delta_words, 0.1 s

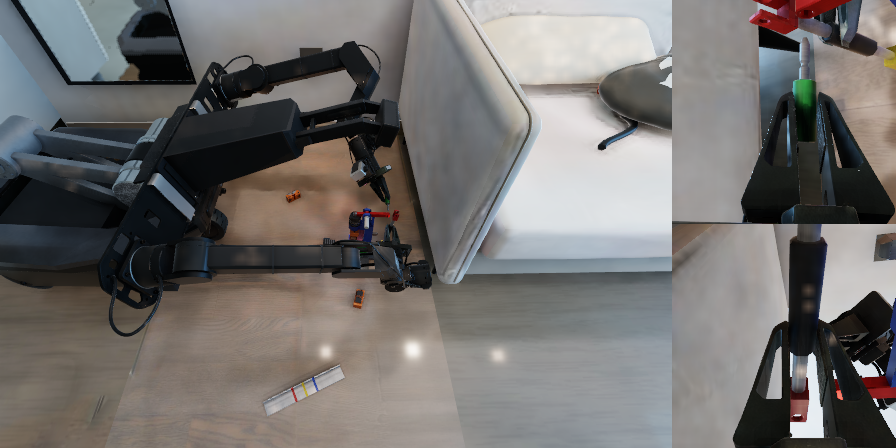R 174 822 616, 4 2 100, -99 -13 4, 15. L 157 760 692, 46 52 -72, -72 70 4, 12. Camera 980, 1 79 61, 100 -1 0

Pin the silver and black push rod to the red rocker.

R down 4 tipaway 0 close 15 L right 0 close 12
